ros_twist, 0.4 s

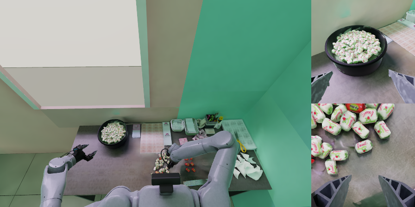R 286 -105 53, 1 -1 -100, 74 -67 1, 39. L 360 493 202, 70 -41 -58, -52 -86 -2, 83. Camera -56 46 1220, 63 -2 -77, -2 -100 1

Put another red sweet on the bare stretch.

right_twist: {linear: {x: -0.075, y: 0.210, z: 0.001}, angular: {x: 0.02, y: 0.00, z: 0.04}}
right_gripper: {position: 0.039}
left_twist: {linear: {x: 0.000, y: 0.000, z: 0.000}, angular: {x: 0.00, y: 0.00, z: 0.00}}
left_gripper: {position: 0.083}
